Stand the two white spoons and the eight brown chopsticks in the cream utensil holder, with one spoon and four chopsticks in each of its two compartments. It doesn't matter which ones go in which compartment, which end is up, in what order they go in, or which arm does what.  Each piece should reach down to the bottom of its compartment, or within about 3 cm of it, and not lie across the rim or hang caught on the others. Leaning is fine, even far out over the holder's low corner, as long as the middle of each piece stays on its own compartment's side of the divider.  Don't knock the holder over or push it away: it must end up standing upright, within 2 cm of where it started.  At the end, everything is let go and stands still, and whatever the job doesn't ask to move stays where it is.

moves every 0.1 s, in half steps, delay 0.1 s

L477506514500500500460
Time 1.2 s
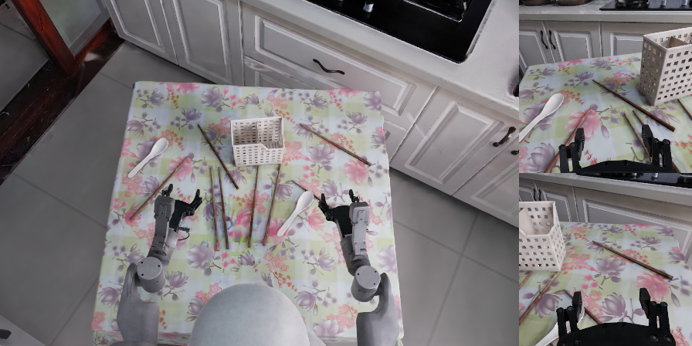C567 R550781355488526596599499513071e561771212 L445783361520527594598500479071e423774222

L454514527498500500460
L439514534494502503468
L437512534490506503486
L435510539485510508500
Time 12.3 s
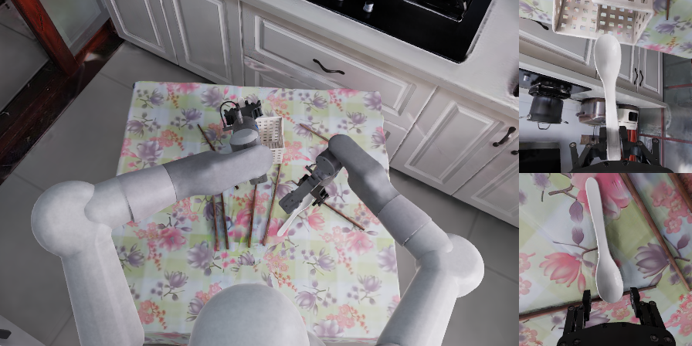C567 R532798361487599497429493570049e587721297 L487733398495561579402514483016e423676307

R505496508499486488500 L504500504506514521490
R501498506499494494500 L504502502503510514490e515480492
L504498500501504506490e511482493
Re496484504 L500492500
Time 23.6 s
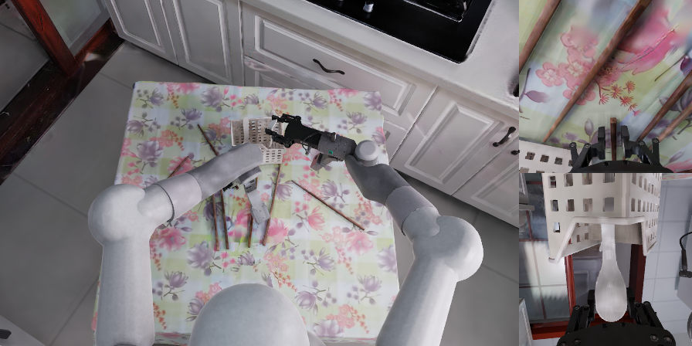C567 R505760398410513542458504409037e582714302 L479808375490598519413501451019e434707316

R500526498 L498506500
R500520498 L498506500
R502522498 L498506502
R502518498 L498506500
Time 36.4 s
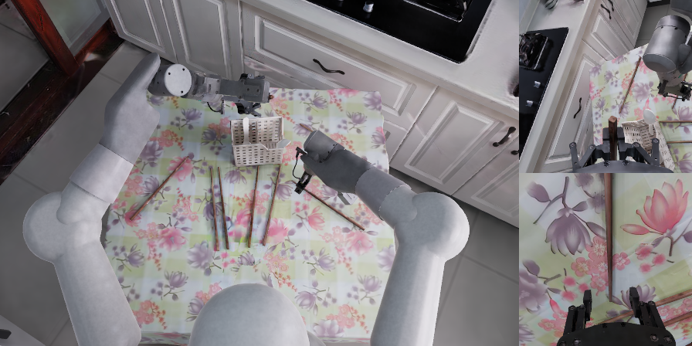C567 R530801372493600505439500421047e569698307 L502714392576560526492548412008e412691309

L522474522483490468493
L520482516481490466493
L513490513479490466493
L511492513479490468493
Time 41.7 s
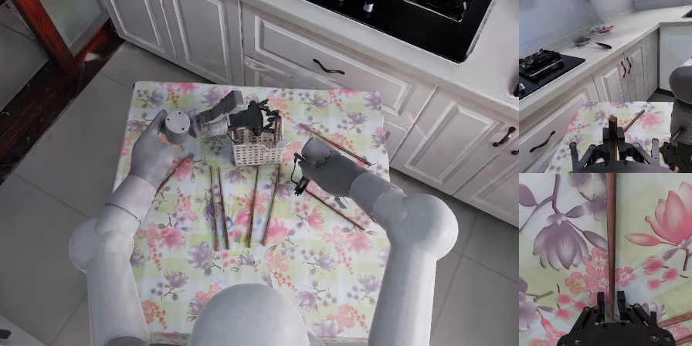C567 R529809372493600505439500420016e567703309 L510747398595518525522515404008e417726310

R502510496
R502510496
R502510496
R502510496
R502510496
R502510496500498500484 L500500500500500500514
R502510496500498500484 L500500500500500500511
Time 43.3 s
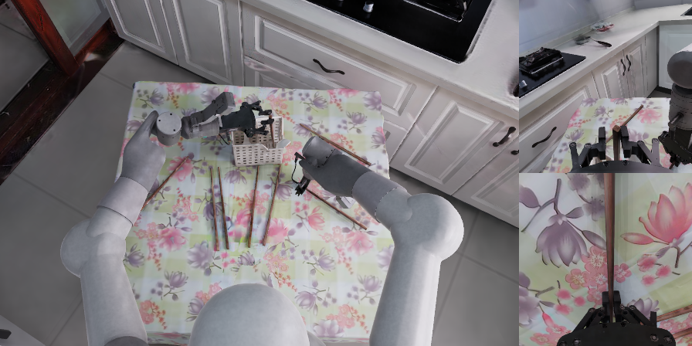C567 R529805371493600505440500420005e569700308 L504747397595519525522515404018e412726308

R497438506509496507496 L459514496494504503500
R493438507511496509496 L460516500490502505500
R491430507513494513496 L458520500487502509500
R491428509516494515496 L456520502487502511500
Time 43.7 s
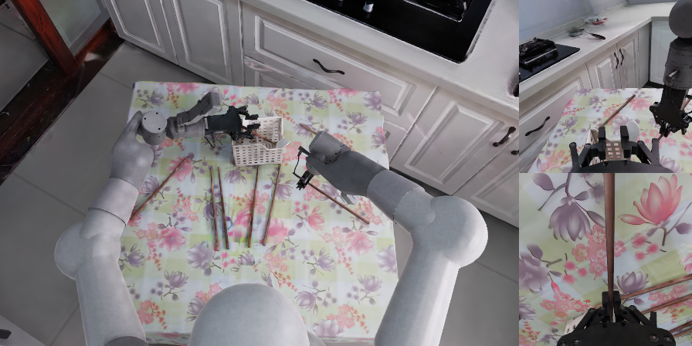C567 R528792372487598512442502418005e576693304 L495750395595523520518509402018e410725307

R491430511516494515496 L454530503487498513500
R489428511516494515496 L452540503486494517500
R489428511517494514496 L454536499486494517500
R487428511518492516496 L460526498489494513500
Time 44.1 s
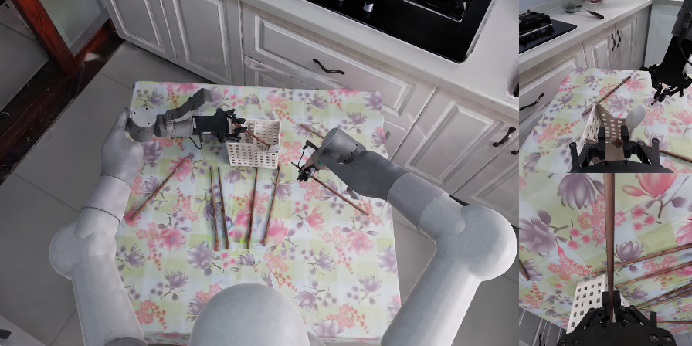C567 R526778373476595521446505416005e585687298 L486756396592535519520501402019e408723307

R485428514518492516496 L462524498489492513500
R487430513516494515496 L462526500489492515500
R485430516516494515496 L462524500491492515500
R486428517516492517496 L462524500491492515500
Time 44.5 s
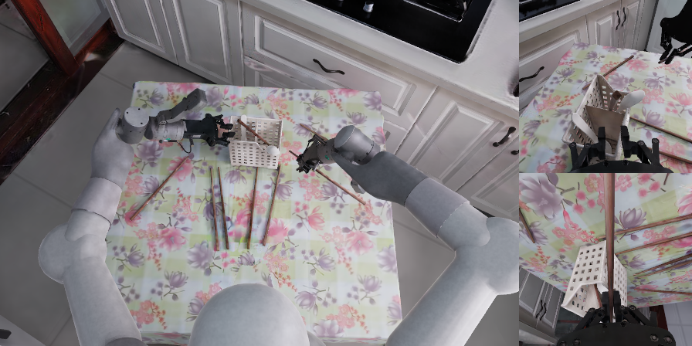C567 R523764376464588531449509415005e591684293 L478762395587546521525496403019e404721306

R486432517516492517496 L462524500491492513500
R486434521516494517496 L464524502491490513500
R484432522516492517496 L460528500491488515500
R488438521516492515496 L464526500491490515500
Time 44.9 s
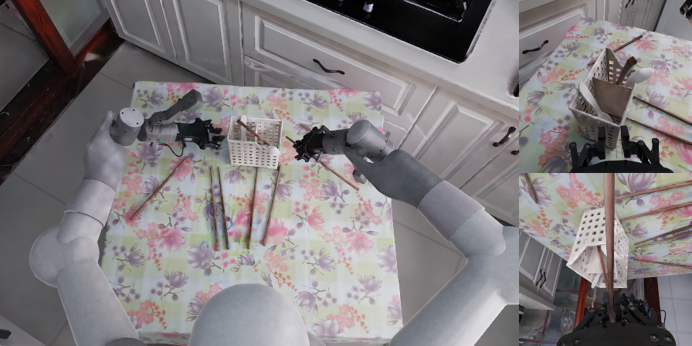C567 R520750379452579538452512413005e595683289 L470768395580556523533492406019e401720304

R488438525516494517496 L462528500491490515500
R487434529518492520496 L460530502491490515500
R490446525514494517496 L466526501493490513500
R493452527514494517496 L464528504491488515500
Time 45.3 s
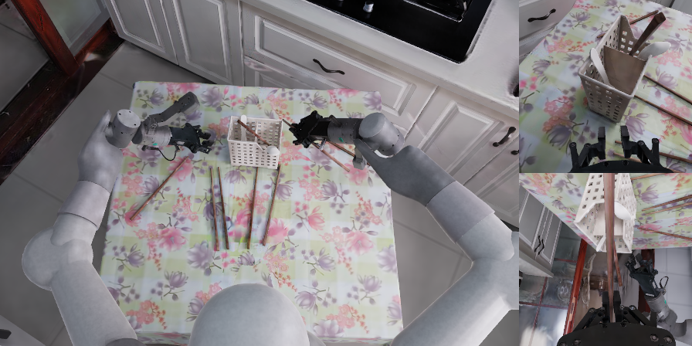C567 R517737385440567543455517412005e597683287 L462775395571566525541490409019e398719303

R487442531518490522496 L454536501490486517500
R496462522512494515496 L468524501493492513500
R496466524512494515496 L468528501493490513500
R489452531516490523496 L458540504490486517500
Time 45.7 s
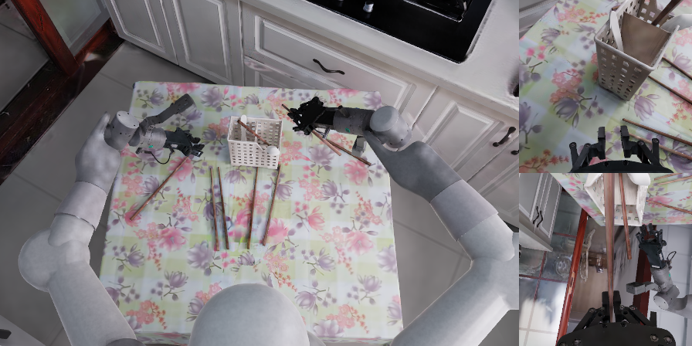C567 R515728390430554546458520412005e597686288 L454781395561575526550489414019e398718302

R487452535517490526496 L456546500488484521500
R487458533517492526496 L460542504490482521500
R485466530515492529496 L472534503490484521500
R484470524513492529496 L478530502490486519500
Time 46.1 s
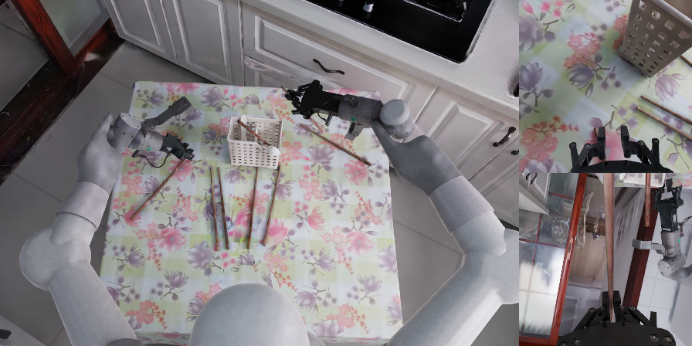C567 R513717396418533547459524412005e596690290 L444791395545585526562491422019e399718303

R489486513508496515496 L492514503495492511500e511508505
R489488509506496518496 L492510503495490513500e511508505
R483480508509494527496 L494514501491486515500
R488494505506496518496 L502510500495492511500
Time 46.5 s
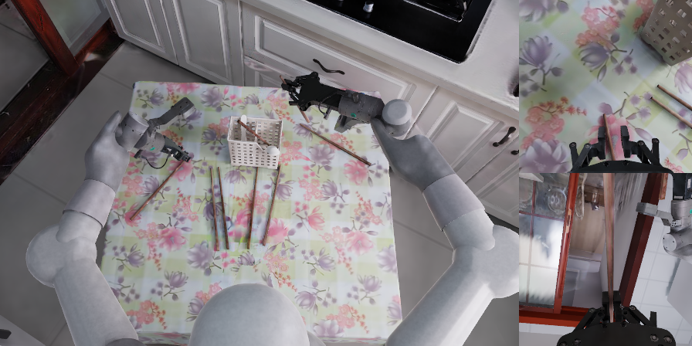C567 R510712399412515545459523412005e594695293 L440795395533591525570494429019e401719304

R490498501504500518496 L498508502495490513500
R486488501505502528496 L494510503492484517500
R490500499502500518496 L504504504495492511500
R492502499498504516496 L504502504497494506500
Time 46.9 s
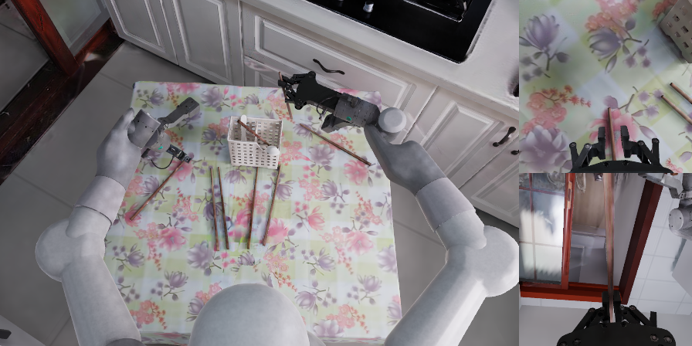C567 R508711400411500545455520413005e594701294 L439797395521595522576499435019e405719307

R490492499496508524496 L496506502495492511500
R489498495494508523496e511530491 L502508502497494506500
R491500495494508517496e511524491 L502508502
R493498495497506508496 L500510500
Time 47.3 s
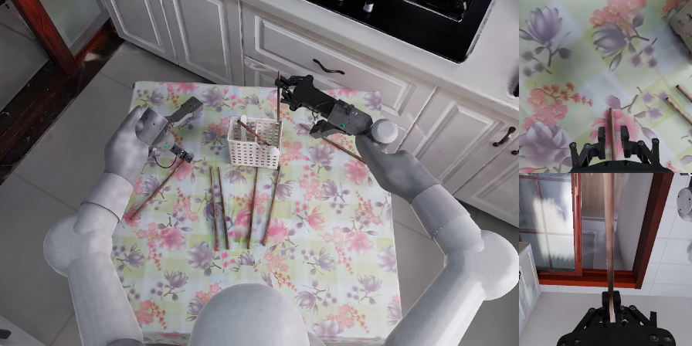C567 R507710400415489551448510415005e595705294 L438799396515597521579501439019e408719308

R491498495 L502508502
R496498496 L504504502
L504502502e502490504
L504500502e502490504
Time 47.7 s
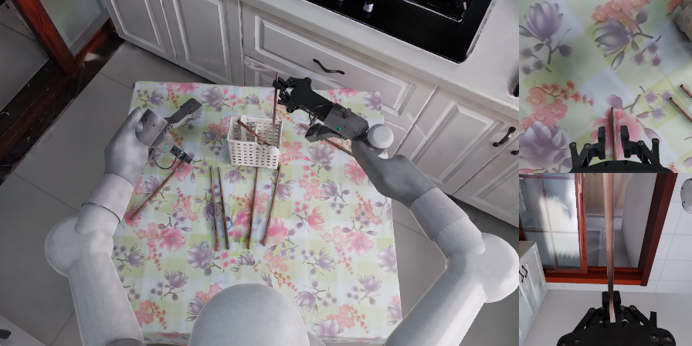C567 R506710399416487552447507416005e596706293 L438801395515597520579500439019e409720308

L498496504
L502496504
L502496502
L504498500
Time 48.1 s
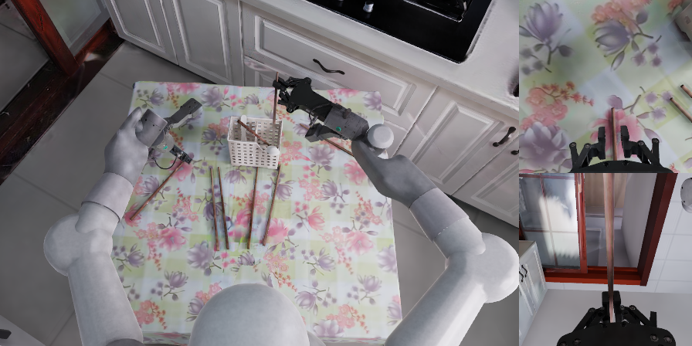C567 R506710399416487552447508416005e596706293 L438801396515597521579501439019e409719308

hold
hold
hold
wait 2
L523504486504498500482
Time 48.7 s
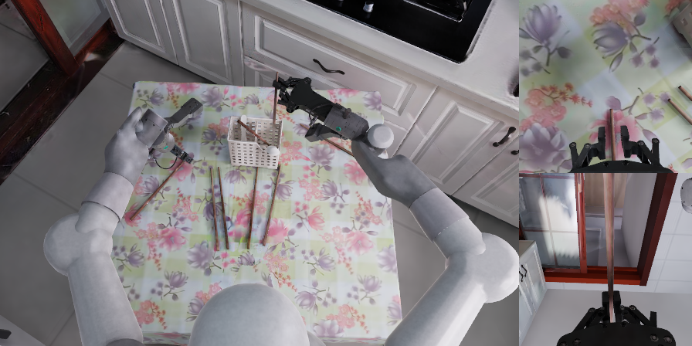C567 R506710399416487552447508416005e596706293 L438800396515597521579501439019e408719308

L545508471508496497482
L560512458513494491491
L560510456519488488500
L560510452521486486500
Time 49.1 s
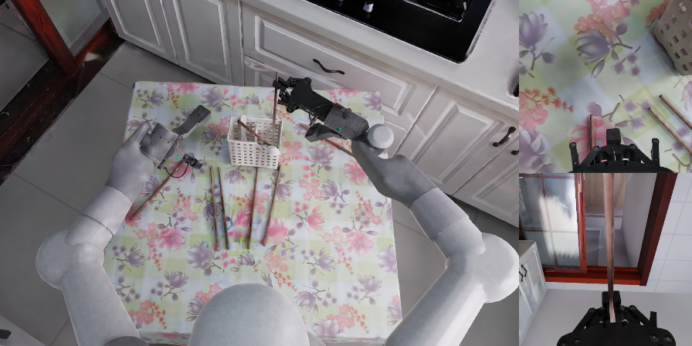C567 R506709399416487552447508416005e596706293 L447801391516594531582504443000e401726302

L564510452523486484500e462560443
L564510457524486484500e471546451
L558508460525486487500
L567506463523486486500
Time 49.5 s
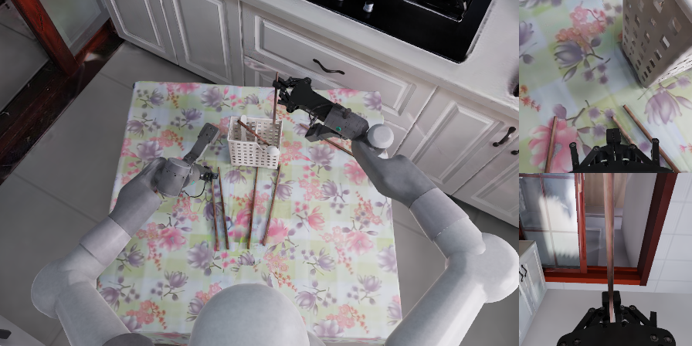C567 R506709399416487552447508416005e596706293 L459802384521584550589505454000e395739292

L569504467523484486500
L574502475523484486500
L576502476523486486500
L571500485523486486500
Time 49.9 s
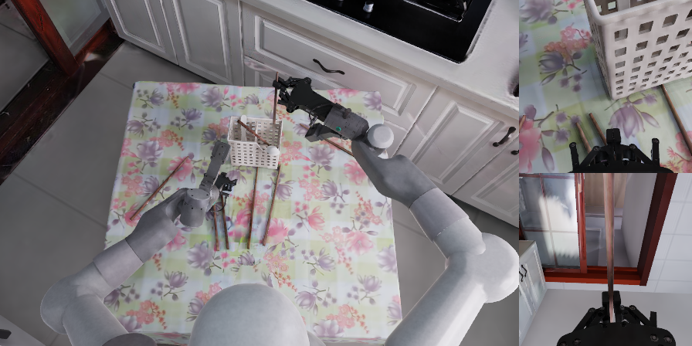C567 R506709399416487552447508416005e596706293 L472801379520571567594504467000e397749285

L567502487523484486500
L564500494523484488500
L562502496521486490500
L552504501514492497500e556536494
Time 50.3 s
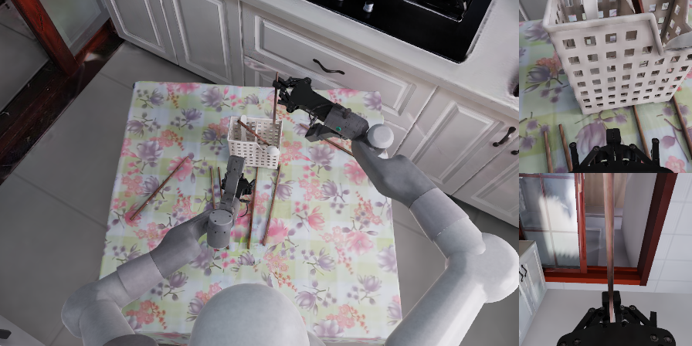C567 R506710399416487552447508416005e596706293 L485800379517555582598500480000e406758283

L548506501508496501500e552528499
L541504506
L537504506
L521500506
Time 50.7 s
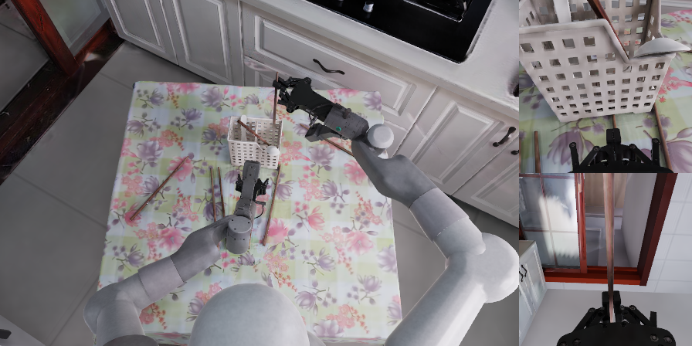C567 R506710399416487552447508416005e596706293 L494800379514550585598501483000e415763283

L517500504
L519504506
L515502505
L510500503
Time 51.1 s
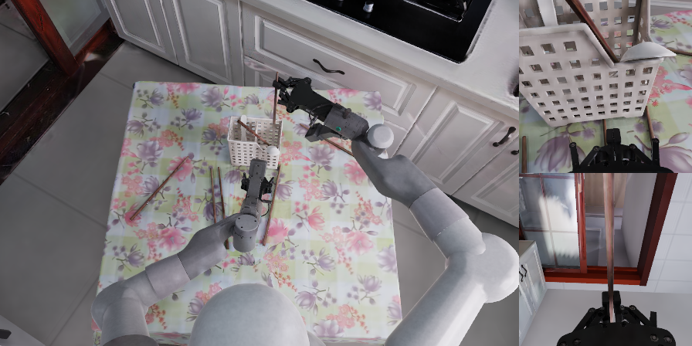C567 R506710399416487552447508416005e596706293 L497801380514550585599501483000e419763285

L513502505
L515504505
L512504503
L512504503
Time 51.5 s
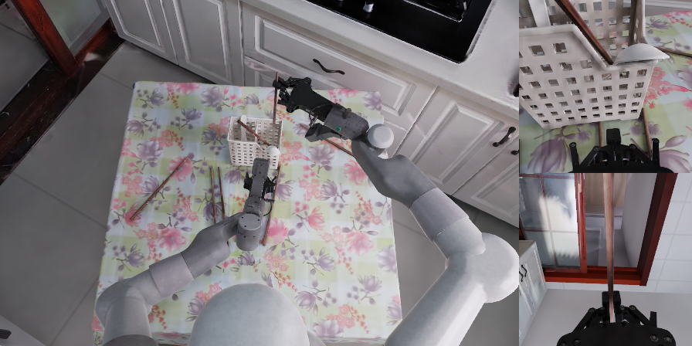C567 R506710399416487552447508416005e596706293 L499802381514550585599501483000e421763285

L512504503
L510504503
L508504501
L506502501
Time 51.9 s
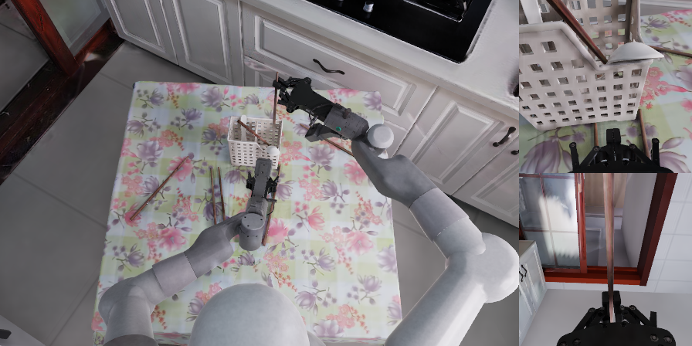C567 R506710399416487552447508416005e596706293 L501802382514550585599501483000e423763286

L504500500
hold
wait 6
L503510506
L503518512
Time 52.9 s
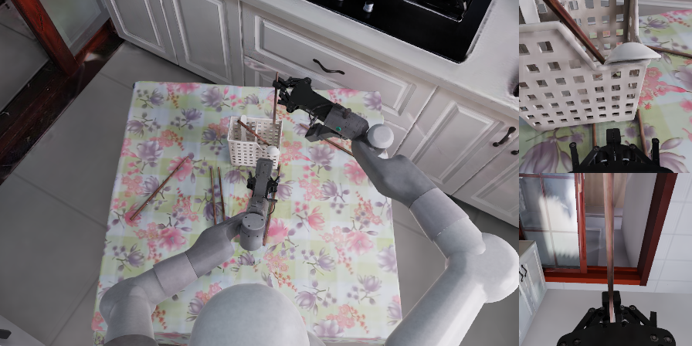C567 R506710399416487552447508416005e596706293 L502803382514550585598501483000e423763286

L502522516
L502518518
L504512518
L506508520
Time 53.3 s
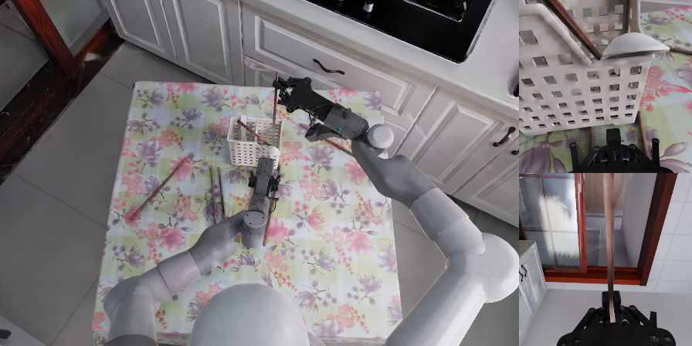C567 R506710399416487552447508416005e596706293 L503807385515550585598501483000e426763287

L508504519
L506502516
L505500514
L505498514
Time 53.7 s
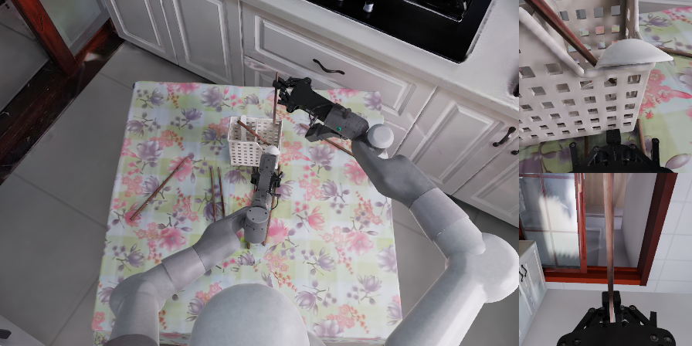C567 R506710399416487552447508416005e596706293 L504808388515550585598501483000e429763288

L505498514
L503500514
L503500512
L503498512
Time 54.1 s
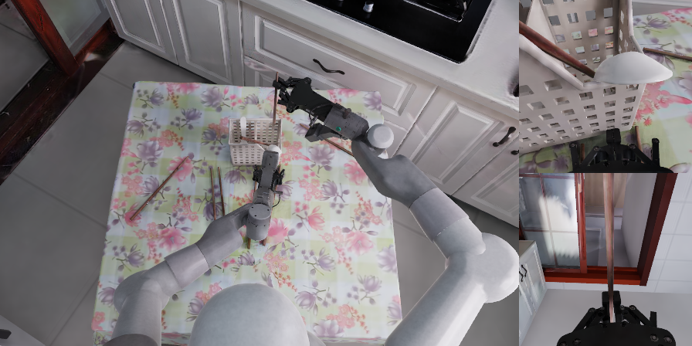C567 R506710399416487552447508416005e596706293 L506808390515550585598501482000e431762290

L503498510
L501498510
L501498510
L501498510
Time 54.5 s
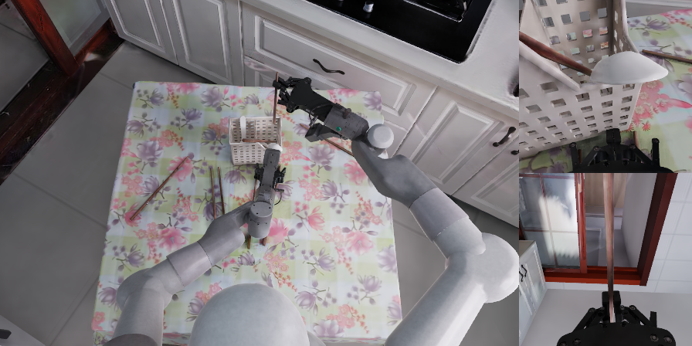C567 R506710399416487552447508416005e596706293 L507808391515550585598501482000e432762290

L499498506
L498498504
L498500502
L496500502
L496500502
L496500502
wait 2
R501516508496500500496 L486486481500500500516
R503532514492500501496 L476474458500500500516
